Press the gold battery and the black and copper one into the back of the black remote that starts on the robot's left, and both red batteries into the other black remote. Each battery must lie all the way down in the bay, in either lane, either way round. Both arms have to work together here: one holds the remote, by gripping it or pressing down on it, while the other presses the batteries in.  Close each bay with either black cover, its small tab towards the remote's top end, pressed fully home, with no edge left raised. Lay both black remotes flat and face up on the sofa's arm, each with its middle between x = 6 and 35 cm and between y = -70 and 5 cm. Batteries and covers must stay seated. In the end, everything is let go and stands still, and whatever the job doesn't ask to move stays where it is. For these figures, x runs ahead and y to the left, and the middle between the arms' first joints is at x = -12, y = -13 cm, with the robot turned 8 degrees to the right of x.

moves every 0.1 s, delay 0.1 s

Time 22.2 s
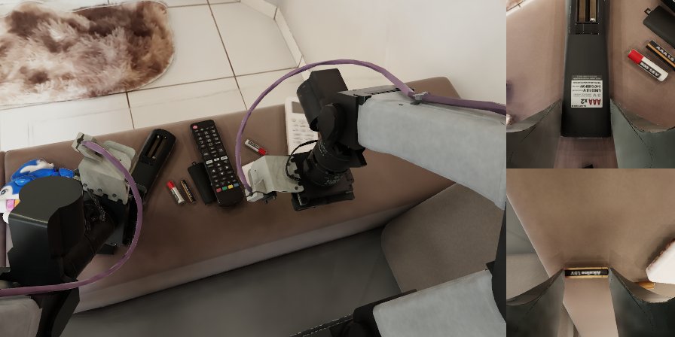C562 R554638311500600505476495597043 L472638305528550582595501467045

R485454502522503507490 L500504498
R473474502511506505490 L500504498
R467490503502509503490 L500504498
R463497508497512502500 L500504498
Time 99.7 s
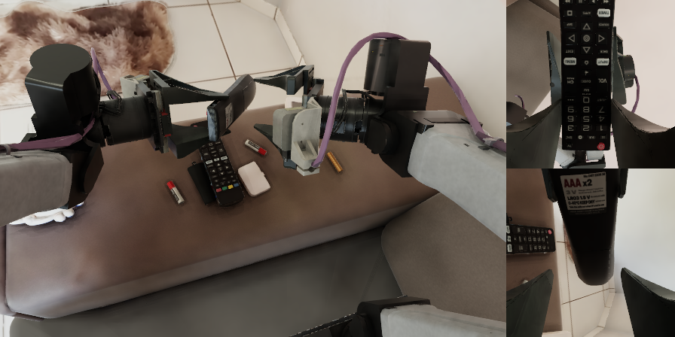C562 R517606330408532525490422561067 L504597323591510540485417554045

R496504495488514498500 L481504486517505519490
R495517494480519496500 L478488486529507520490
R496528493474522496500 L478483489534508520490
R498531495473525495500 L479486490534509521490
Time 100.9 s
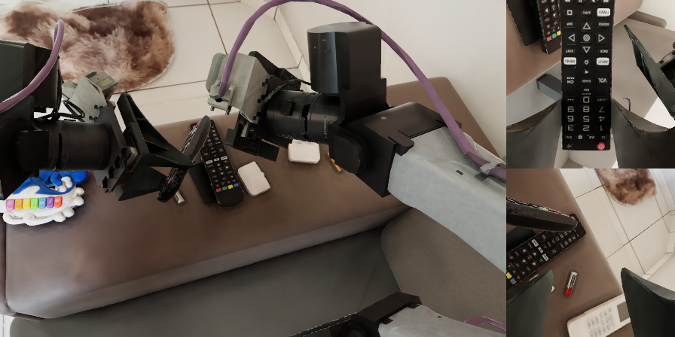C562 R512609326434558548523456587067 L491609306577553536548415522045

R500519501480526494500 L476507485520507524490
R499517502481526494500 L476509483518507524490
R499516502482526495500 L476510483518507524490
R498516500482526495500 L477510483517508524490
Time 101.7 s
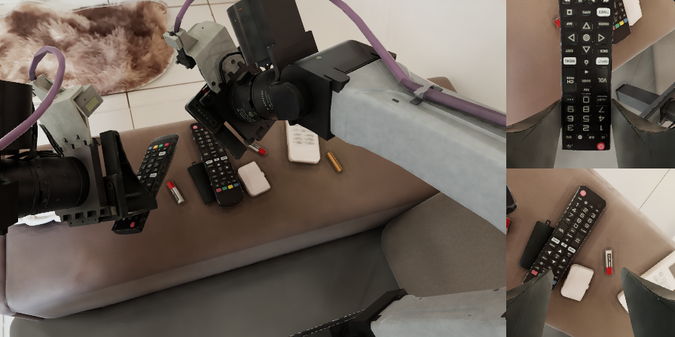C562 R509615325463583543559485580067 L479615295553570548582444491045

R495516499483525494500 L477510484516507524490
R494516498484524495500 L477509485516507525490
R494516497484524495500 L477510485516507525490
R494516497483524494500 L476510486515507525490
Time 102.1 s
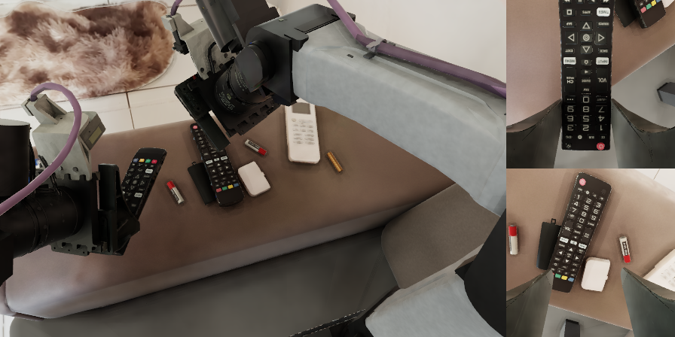C562 R507618324476591533575495566067 L474619289540573555591466478045

R494517497483524494500 L476518486514506524490
R493518497484523494500 L477524487513505523490
R496515497489517495500 L482520490508503517490
R497520497490514495500 L487520494504502512490
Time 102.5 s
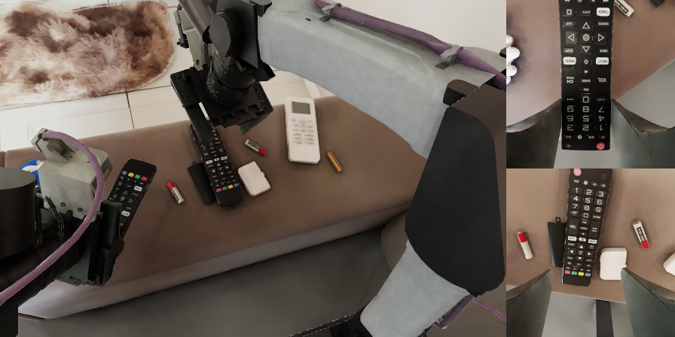C562 R504620324487597520587502549067 L469625284529572564594490469045

R499523496489511493500 L492518500504501507490
R500527496488510492500 L494520498502501505490
R501523496491507494500 L495518495498501504490
R501515497495505496500 L496516495498501503490
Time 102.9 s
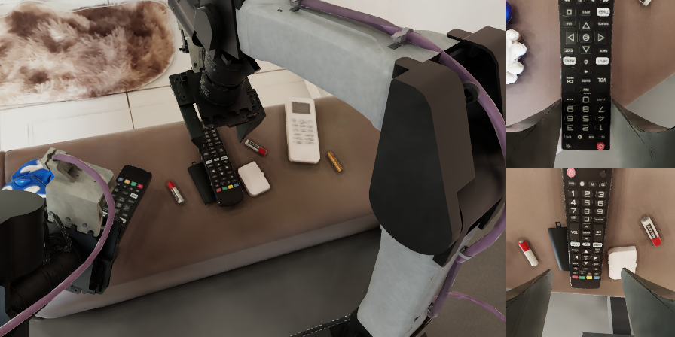C562 R503625324493599511592502539067 L467631284525570567595497468045

R501508497497503497500 L498513498
R501507497497502497500 L498514497
R502508496497501496500 L498515496
R502509496497501496500 L498513497
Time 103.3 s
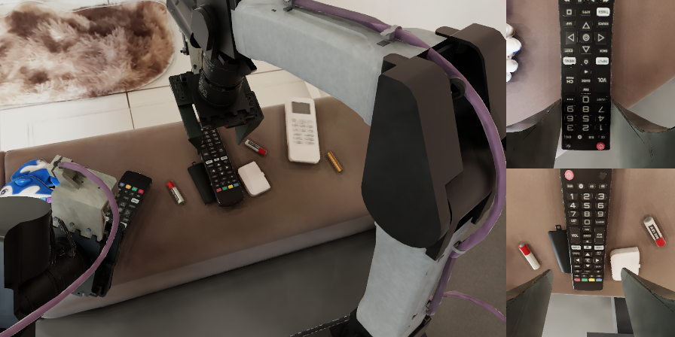C562 R503626324493599511593502537067 L467634284524570567595498468045

R502508497498501497500 L498513497
R502505498 L498512496
R501502499 L497510496
R501502499 L498507496
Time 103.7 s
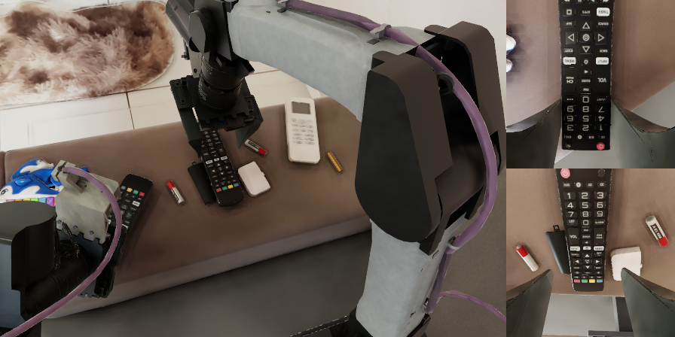C562 R503627323495600508594502535067 L467637284524571567595498468045

R502502499 L498504497
R501502499 L498503497
R501502499 L498503497
R501502499 L498503498
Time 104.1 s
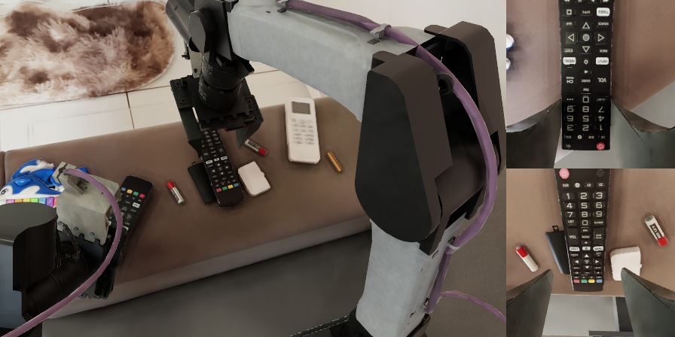C562 R503628323495600508594501535067 L467638284524571566595498468045

R501501498 L498503498
R500501498 L499501499
hold
hold
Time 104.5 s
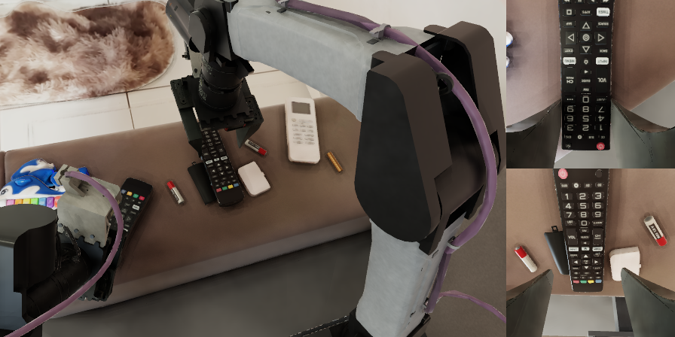C562 R503628323496600509594501535067 L467638283524571566594499467045

R500501498
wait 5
R501506495499499499500 L500499500500500500519
R500511492498498499500 L500498500501500500519
R499515494497499499500 L500488499507500499515
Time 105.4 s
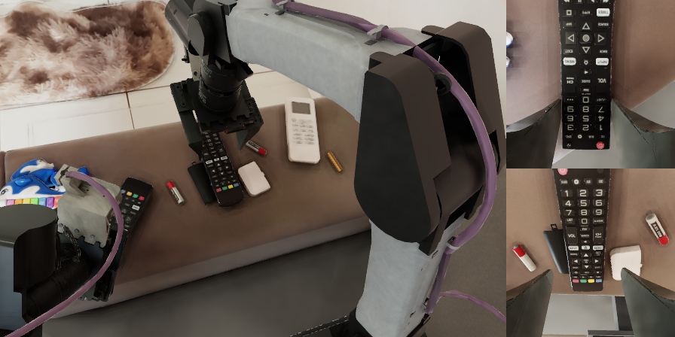C562 R504628322496600508594501535067 L466638283524571566594499467048

R498516499497499499500 L500477499513500498500
R498519501497500498500 L500466498520500497500
R498519502497500498500 L500463498522500497500
R497513503 L499474498516500498500
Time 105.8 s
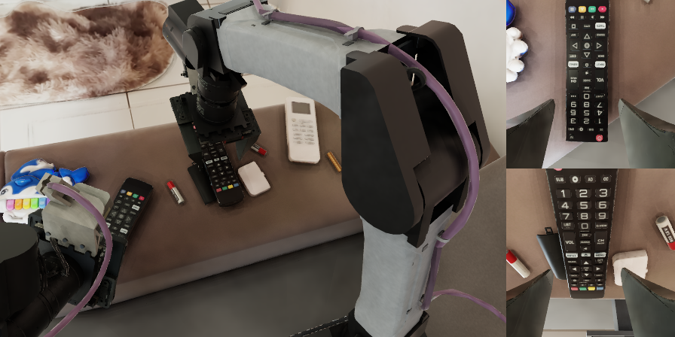C562 R504634320500600503593499536067 L466632283525562574594502467063

R497509504499500500500 L499480500506499498500
R496506505 L499485500
R495506505500500500500 L499480503499499498500
R495504506 L500472510503499497500
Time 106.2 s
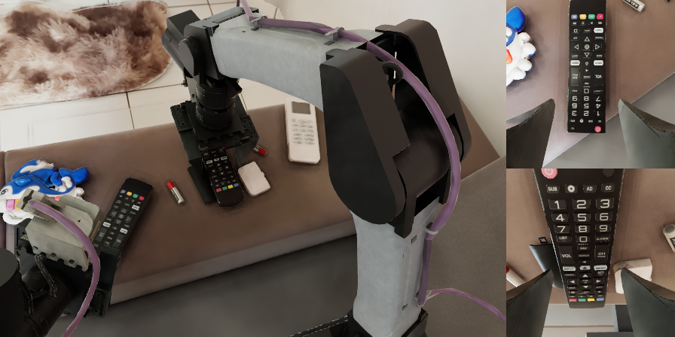C562 R505638319503600499593498536067 L466627280525555579594504467063

R495501506 L501472512502499495500
R495499507 L501477511499499494500
R495499507 L503479511497499493500
R495499507 L504480511497499492500
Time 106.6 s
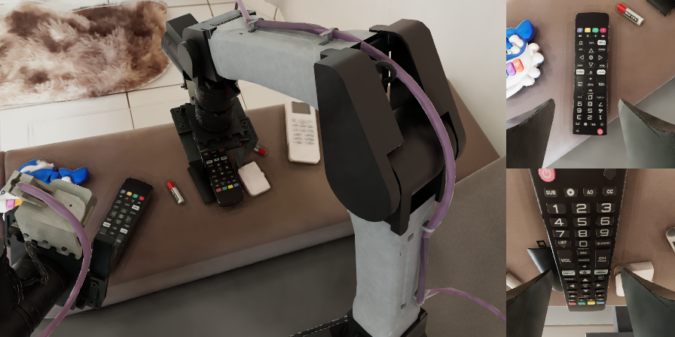C562 R505639319503600499593497537067 L466622283525555579595502468063

R495499507 L504482510497499492500
R495499507 L504481510497499491500
R496499505 L504482509498499492500
R497499503 L504485508499499493500
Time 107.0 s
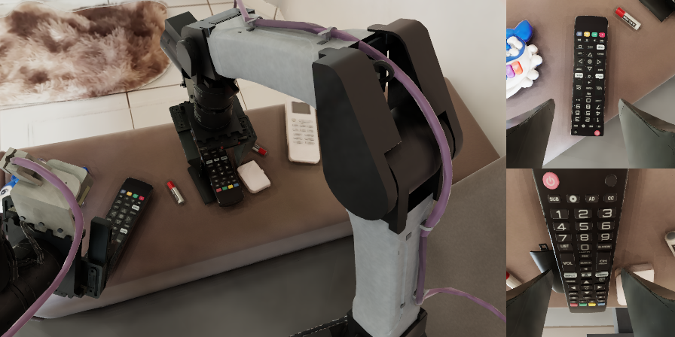C562 R504639320503600499593498536067 L466620284527559576595496470063

R498499502 L503487506500500495500
R498497502 L502488505501500496500
R499497501 L502488505502500496500
R499498501 L502488505502500496500
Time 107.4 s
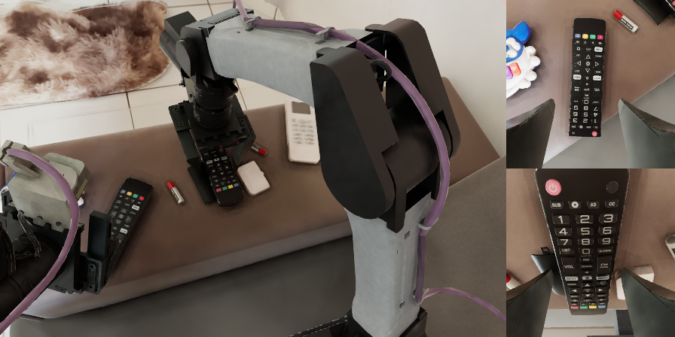C562 R504640321503600500593498536067 L466619285528560575595494470063

L502490504501500497500
L502494502
L501498501
hold
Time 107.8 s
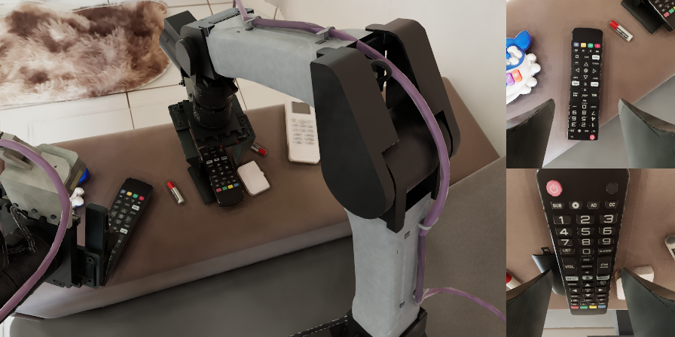C562 R503639321502600500593498536067 L467616286529558576595491470063

hold
hold
hold
R500499500500500501463
R500499500500500500463
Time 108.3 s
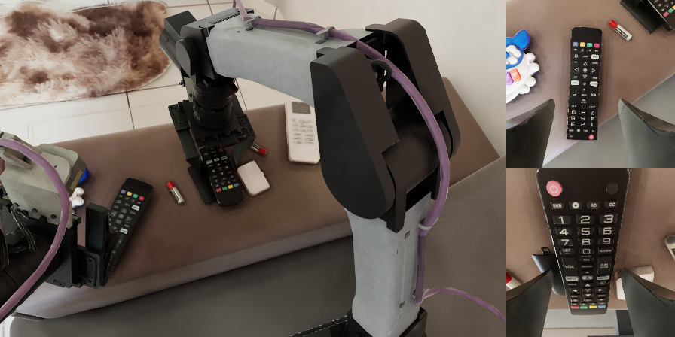C562 R503639321502600500593498536059 L467616286530558576595491470063

R500499500500500500479
R500499500500500500486
R501499500500500500486
R501499500500500500486
R501492500501500501490
R501486500502500502490
R501472500506500505490 L502497504496499497518
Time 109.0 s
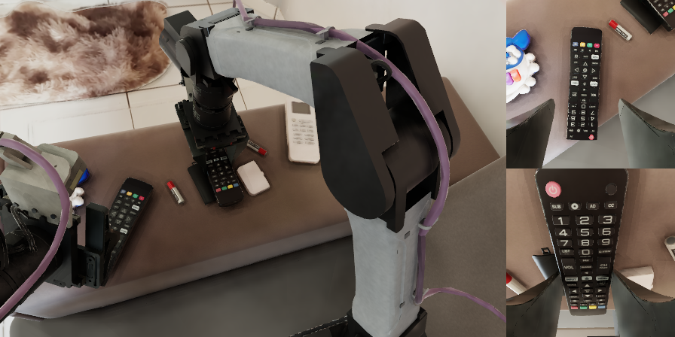C562 R503639321502600500593498536045 L467616286530558576595491470063

R501457500510499507490 L506493509491498493518
R502452499512499508490 L508491511490498491510
R506459498514495507490 L511489514488498487500
R509471496514491505490 L514488514486498485500
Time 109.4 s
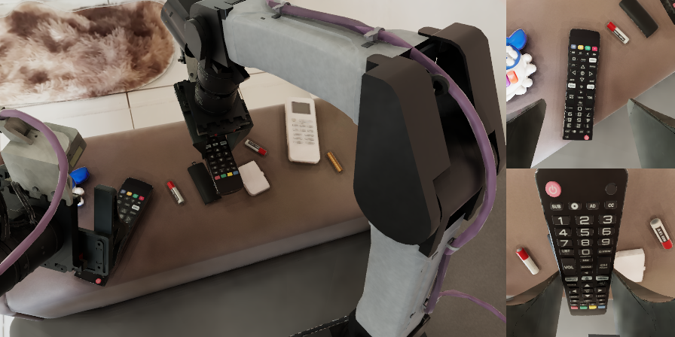C562 R502627323494599512593502536045 L468614289531564570595483474081

R512481495515486502490 L516487516484497483500
R513485496516483499490 L518485516483497482500
R513488497517482498490 L518485517483497482500
R513489498518481498490 L518485517483497481500
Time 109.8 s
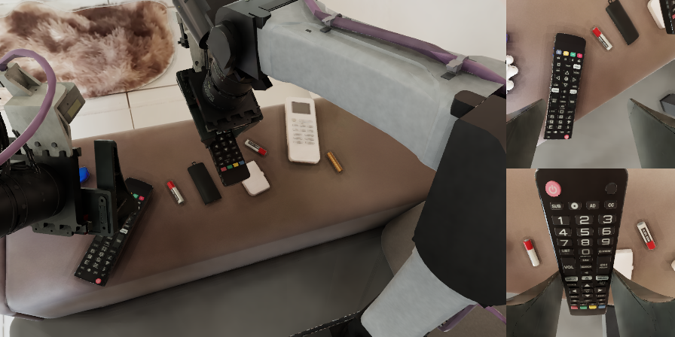C562 R503620323484595528588501547045 L471610295538572558592465483081

R514490498518481497490 L519485516483497481500
R515490498518481497490 L519485516483497481500
R514490498518482497490 L519485516483497481500
R515491498518482497490 L519485516483497481500
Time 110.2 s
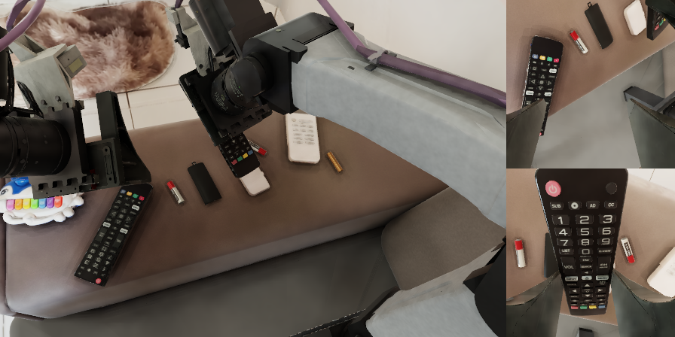C562 R505616325475587543579493560045 L475606301549575545585447496081

R514491498518482497490 L519485516482497481500
R514492498518482497490 L519485516482497481500
R513492498517481497490 L518485516482497481500
R514493498517481497490 L518485516482497481500
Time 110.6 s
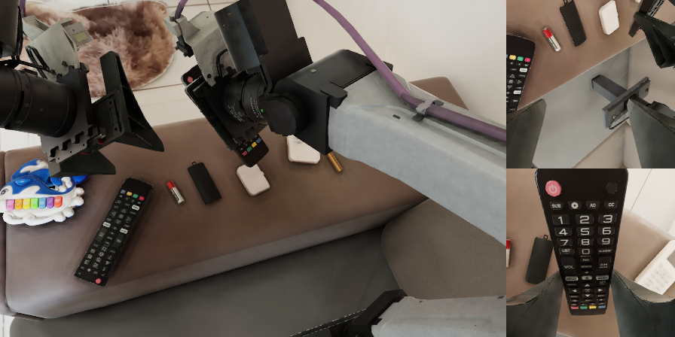C562 R507612326465575556568480570045 L479601308559574532575435512081

R513494499517481497490 L518484516482497481500
R511494498517481498490 L519484516482497481500
R510495497517481498490 L518484515481497480500
R509495496517481498490 L518484515481497480500
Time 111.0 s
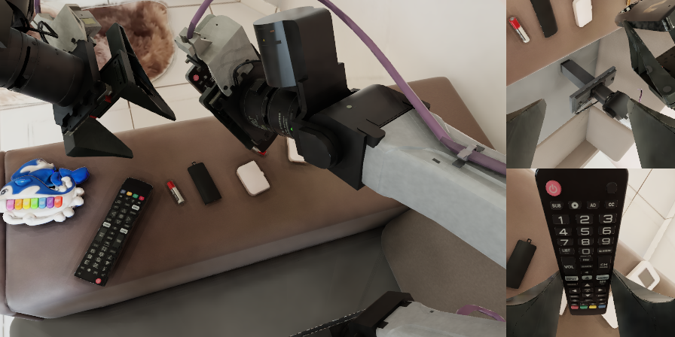C562 R511607328455562564557465575045 L483597314570568520562427529081

R508495496517480498490 L518484516481497480500
R507495496517480498490 L519484516481497480500
R506496495517479499490 L520484516480497480500
R505496494518479499490 L520483516480497480500
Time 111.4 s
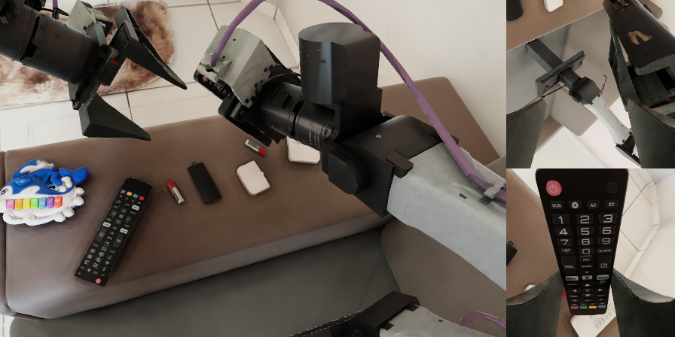C562 R514603330443548567545451574045 L487592320581558510548425546081

R504496493518479499490 L521483516480497480500
R503496493517478499490 L522484517480497480500
R500500492511483498490 L528490514484497483500
R497505490506488498490 L532497510489498487500
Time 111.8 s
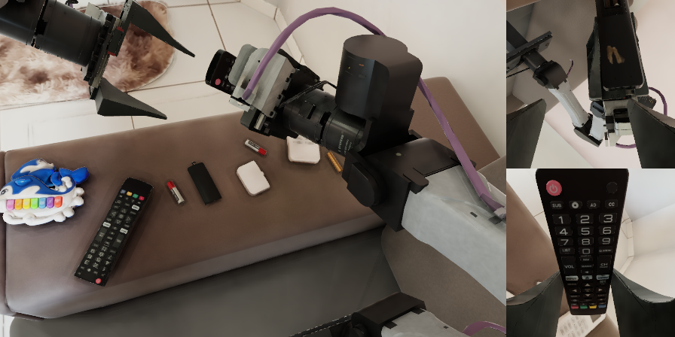C562 R516600332432535564534437570045 L490589326589546504533429563081

R497506490503492499490 L535499504490500490500
R500507492501495499490 L526502497488501492500
R501507494501497499490 L521505496490500494500
R502507494 L518509497492500496500
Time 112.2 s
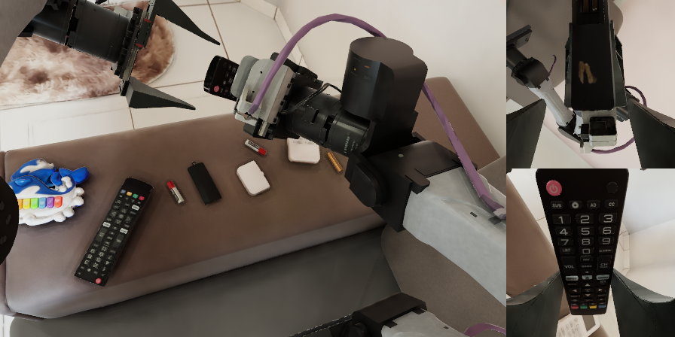C562 R515599331427533560528435570045 L498587329592539504527429565081

R502505496 L518508494492500497500
R501503498 L518502492494501497500
L516499490495501497500
L515495490497502497500
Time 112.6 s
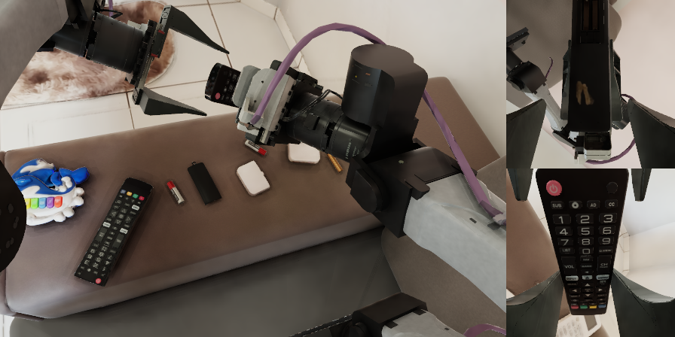C562 R515601329427533559527434570045 L501593330592538503526432569081

L515492490498502497500
L515491490500502497500
L513491490500502497500
L510489489499501498500
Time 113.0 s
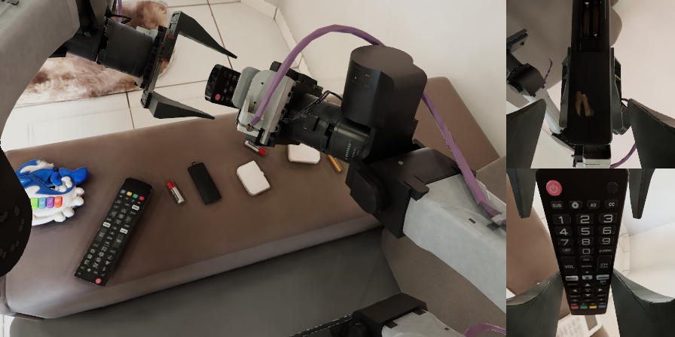C562 R515601329427533559527434570045 L504594331593538503525433570081

L508488490
L507488489
L507489490
L507490490500502498500
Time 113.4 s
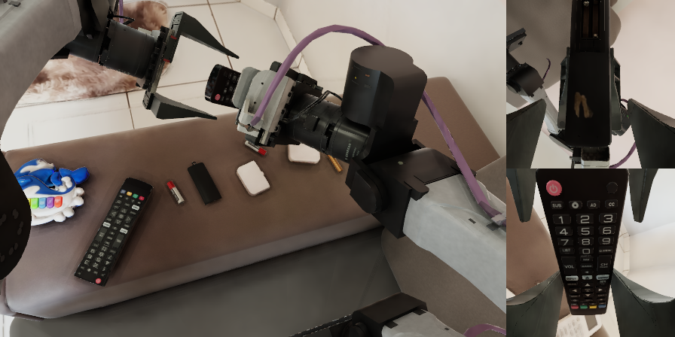C562 R515601329427533559527434570045 L504594330593538503525434571081

L506491492500502498500
L503493494
L501497497
hold
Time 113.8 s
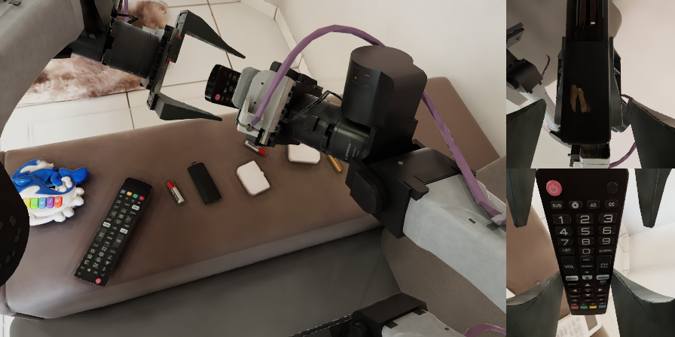C562 R515601329427533559527434570045 L506592328593537502525433570081

hold
hold
hold
hold
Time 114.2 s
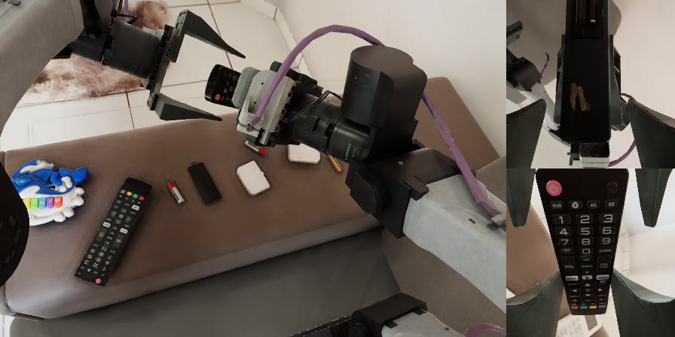C562 R515601329427533559527434570045 L506591328593536501525433570081

hold
L500501500500500500460
L500501500500500500460
L500501500500500500466
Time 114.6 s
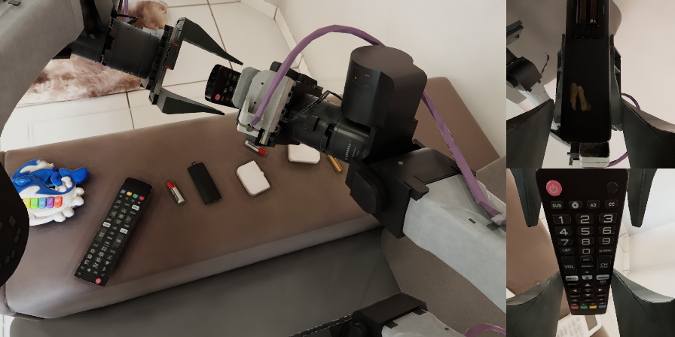C562 R515601329427533559527434570045 L506591328593536501525433570055

L500501500500500500484
L500501501500500500484
L500501501500500500484
R501500500499500500524
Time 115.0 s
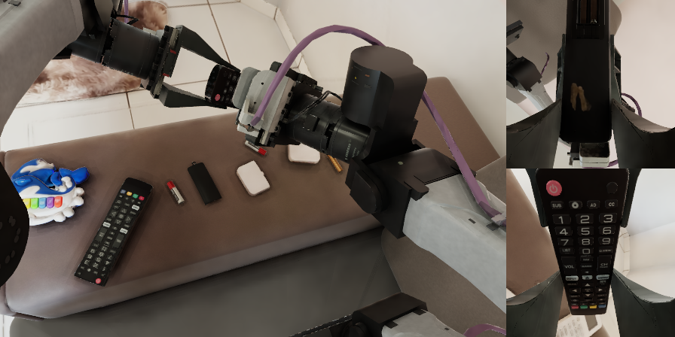C562 R515601329427533559527434570045 L506591328593536501525433570046

R501500500500500500524
R500499500500500500518
hold
hold
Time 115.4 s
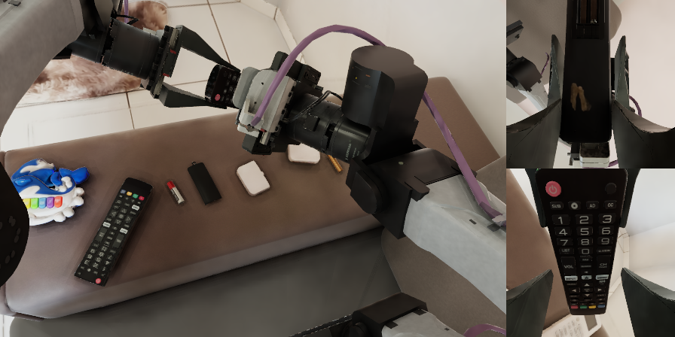C562 R515601329427533559527434570068 L506591328593536501525433570046

hold
R512496492499501500500
R523491483
R525487480
R521495485496504503491 L494504502507503501490
R518507490490509504491 L489508503514506502490
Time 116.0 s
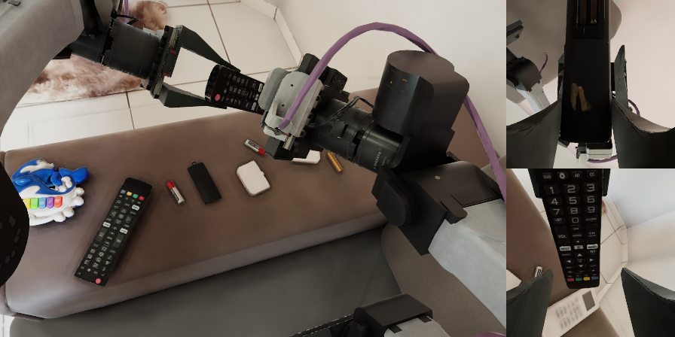C562 R523597326429533562530434569068 L506591328593536501525433570046

R518515495485513505494 L487513506523509502490
R519517500483517506500 L486521508526511502490
R519517503482520506500 L483524509527511503490
R519515504482521506500 L482525510528511504490
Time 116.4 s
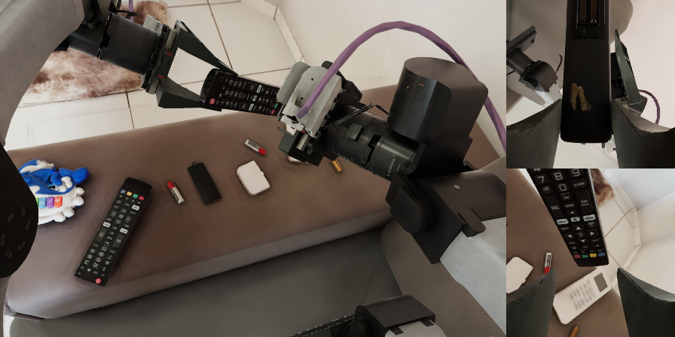C562 R529599323436539566542445572059 L505591327593536498531423555046

R517513506483522506500 L482523510530511504490
R515510508484522506500 L482523509530511504490
R512506509485523506500 L482523508529511504490
R510503510485523507500 L482524508528511504490
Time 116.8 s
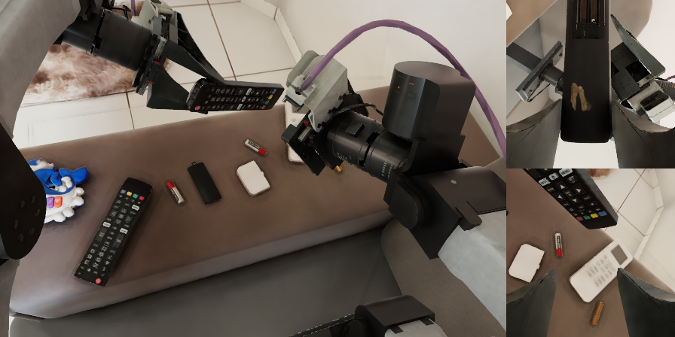C562 R533605322447548570557459572059 L502594328592539498537413532046

R507502510486523507500 L482525509527511504490
R504503510486522507500 L482525509527511504490
R500503510486522506500 L481525509527511504490
R499504510486522506500 L481524509527511504490
